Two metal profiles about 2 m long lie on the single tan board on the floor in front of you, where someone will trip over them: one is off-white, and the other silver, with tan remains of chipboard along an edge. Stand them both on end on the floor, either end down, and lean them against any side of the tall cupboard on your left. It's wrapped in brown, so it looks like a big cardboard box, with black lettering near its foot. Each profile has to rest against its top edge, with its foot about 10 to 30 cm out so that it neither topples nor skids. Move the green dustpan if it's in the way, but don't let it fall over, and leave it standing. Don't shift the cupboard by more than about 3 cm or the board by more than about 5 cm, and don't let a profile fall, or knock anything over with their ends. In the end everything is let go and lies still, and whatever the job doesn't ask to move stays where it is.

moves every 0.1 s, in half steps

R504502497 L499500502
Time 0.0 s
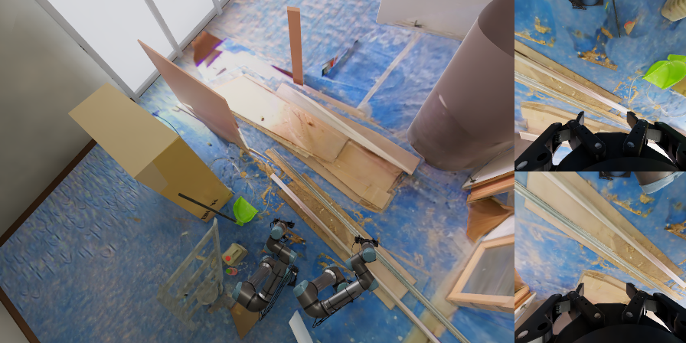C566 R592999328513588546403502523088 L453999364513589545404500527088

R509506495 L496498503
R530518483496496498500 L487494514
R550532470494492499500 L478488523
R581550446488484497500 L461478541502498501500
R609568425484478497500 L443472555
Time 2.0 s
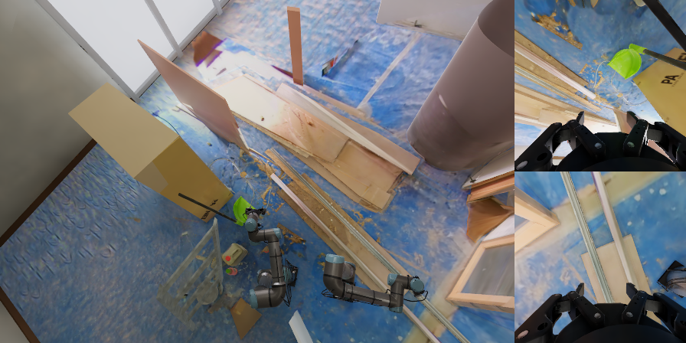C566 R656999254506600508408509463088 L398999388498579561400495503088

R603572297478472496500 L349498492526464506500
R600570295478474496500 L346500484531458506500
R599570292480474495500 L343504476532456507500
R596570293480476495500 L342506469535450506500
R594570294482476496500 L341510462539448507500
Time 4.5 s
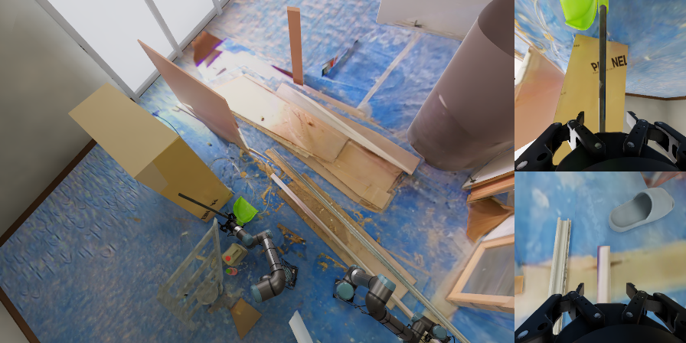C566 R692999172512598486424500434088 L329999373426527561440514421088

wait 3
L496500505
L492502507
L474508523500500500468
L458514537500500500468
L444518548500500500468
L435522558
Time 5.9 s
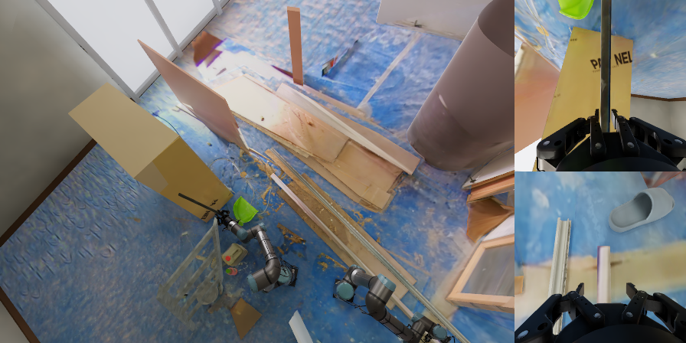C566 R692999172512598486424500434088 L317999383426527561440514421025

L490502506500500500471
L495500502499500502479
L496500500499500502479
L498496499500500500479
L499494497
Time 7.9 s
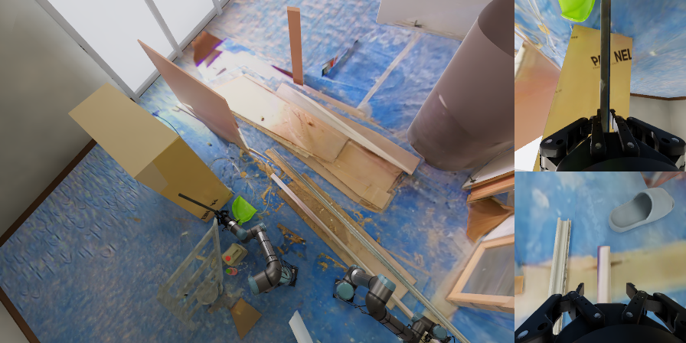C566 R692999172512598486424500434088 L318999382426527561440514421021

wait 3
L499500497
L499496497
L493488483
L487480472
L471474444
L457470422
L441472396
L430474378
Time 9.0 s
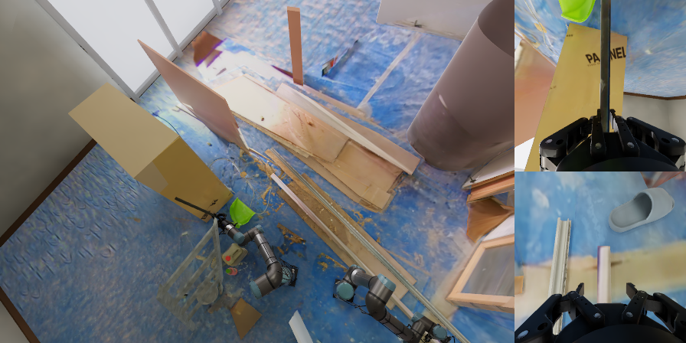C566 R692999172512598486424500434088 L313999373426527562440514421021

L420478365
L416482356
L413486352499494502490
L412488350499490502490
L412490350499482502490
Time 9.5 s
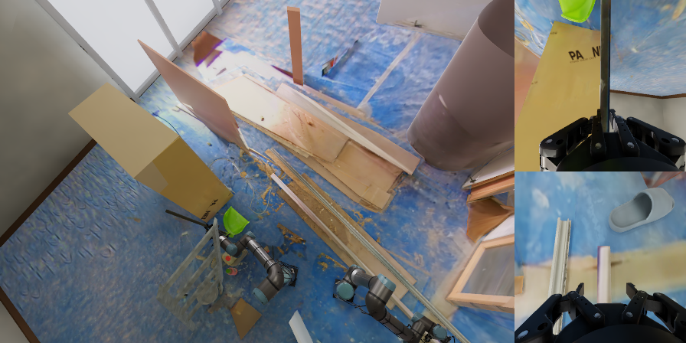C566 R692999172512598486424500434088 L300999352425527560441513420021

L411492351500476500490
L411496356500470500490
L412498359500464500490
L415500362500460500490
L418502366500458500490
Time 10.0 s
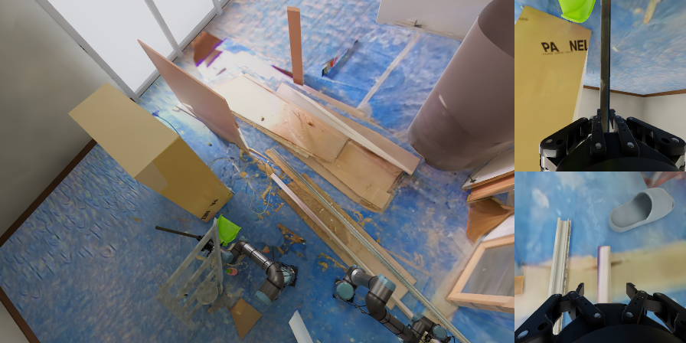C566 R692999172512598486424500434088 L287999331416527547455513412021

L422502370500456500490
L425502373498454499490
L429504380498452499490
L432506383499450497490
L435506389500448500490
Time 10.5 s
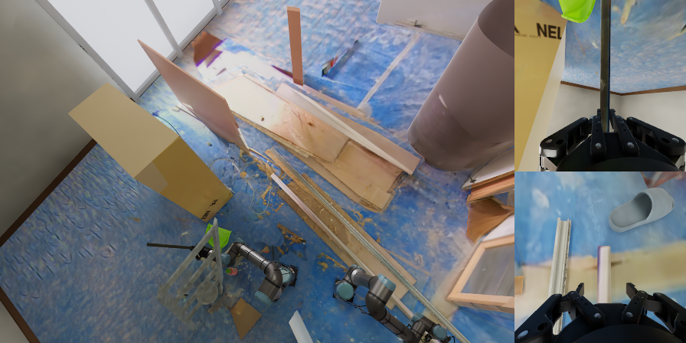C566 R692999172512598486424500434088 L276999312407527526477513404021

L438508393500448500490
L443510397500448500490
L445512401500448500490
L449514407500448500490
L453516413500448500490
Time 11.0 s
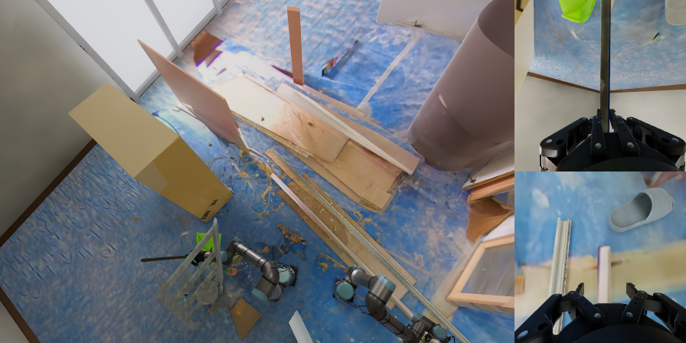C566 R692999172512598486424500434088 L267999297404527500504513401021

L457520422500452500490
L463524429500454500490
L468532441500460500490
L472538447500464500490
L479546461500476500490
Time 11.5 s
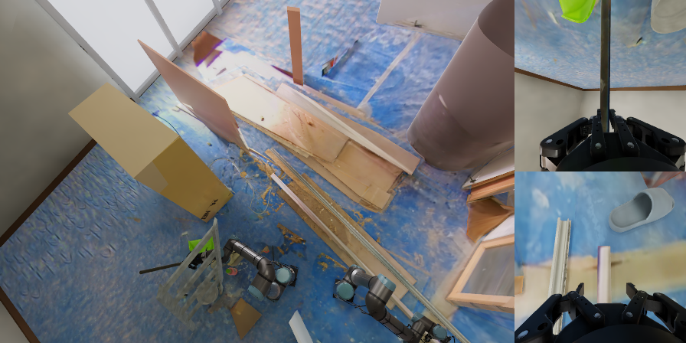C566 R692999172512598486424500434088 L261999286406527478526514404021

L486550473498484499490
L490546484498492499490
L496542489
L498534495
L500524496
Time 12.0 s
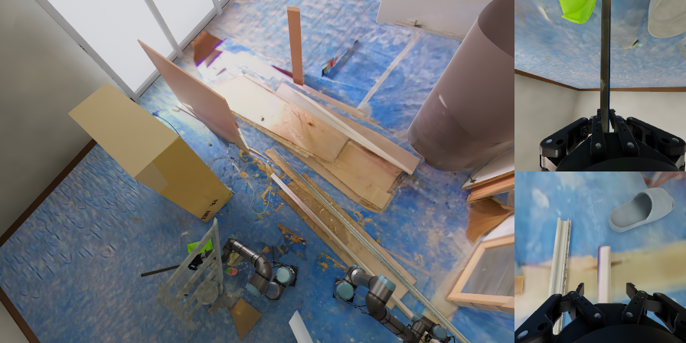C566 R692999172512598486424500434088 L260999284407527473531513406021

L501516498
L500514500
L500512500
L500510500
L500508500
L500508500
L500508500
L500506500
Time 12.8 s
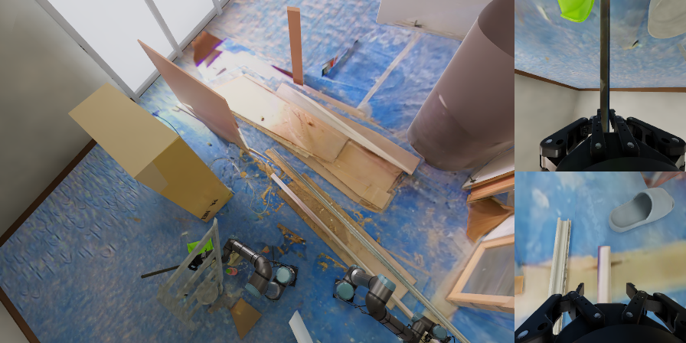C566 R692999172512598486424500434088 L260999283407527473531514406021

L502506501501500498540
L504506502501500498540
L504506502501500498540
L503504504499500497540
L505500503500500500540
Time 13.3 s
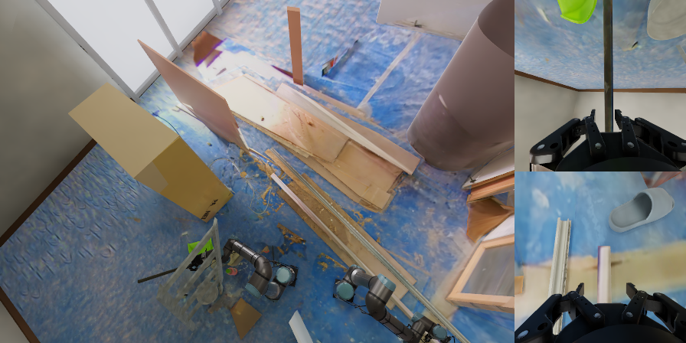C566 R692999172512598486424500434088 L260999283408528473531513406052

L509498504500500500540
L533496518500500500529
L558496532500500500527
L592500564498504495520
L615506593496510489507
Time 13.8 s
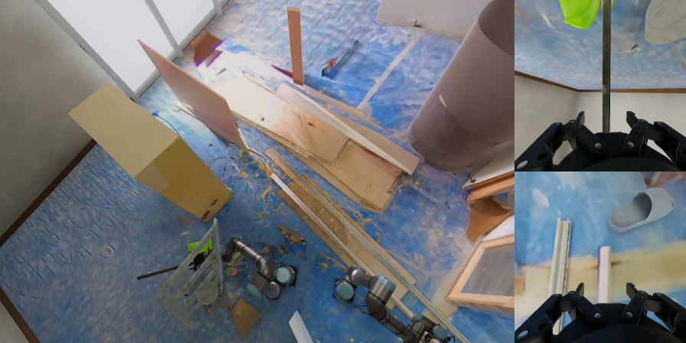C566 R692999172512598486424500434088 L266999288408528473531513406087

L630516617492520479500
L638524634488528470500
L640532640485534462500
L639538641483538456500
L639546637482540454500
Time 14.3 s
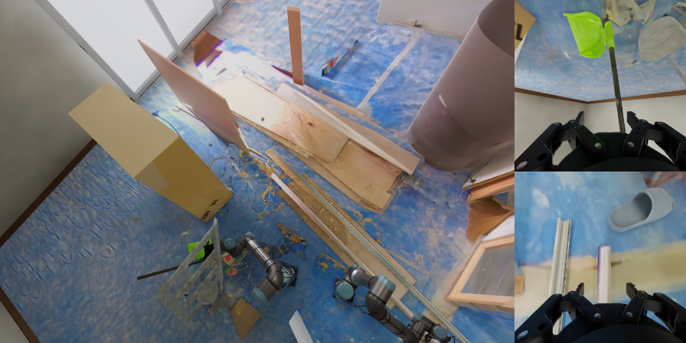C566 R692999172512598486424500434088 L286999308410542485518503402088

L640550633480542453500
L644554626480542453500
L649556620479542450500
L656558614479540450500
L660560610479540450500
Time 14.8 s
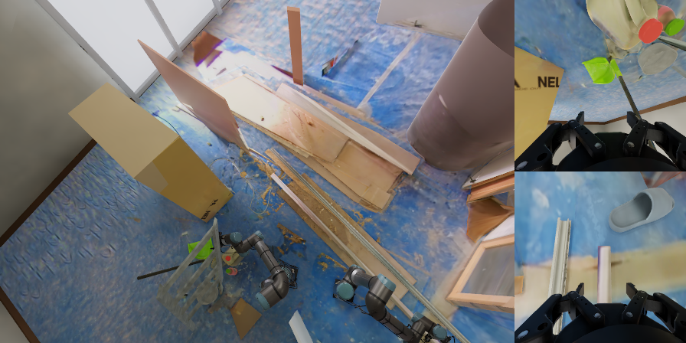C566 R692999172512598486424500434088 L308999327422562497496491401088

L668558602480538453500
L675560597480538453500
L683562590481536456500
L689562583481536456500
L696564576481534456500
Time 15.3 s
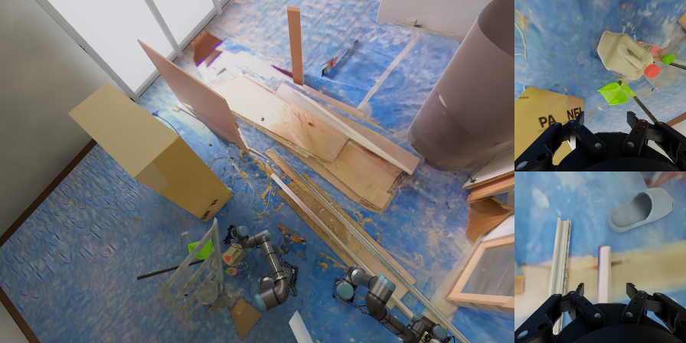C566 R692999172512598486424500434088 L334999342440580504473484405088

L702564570482532458500
L709564560482530458500
L714564553483528461500
L718564544485526462500
L722564537484524464500
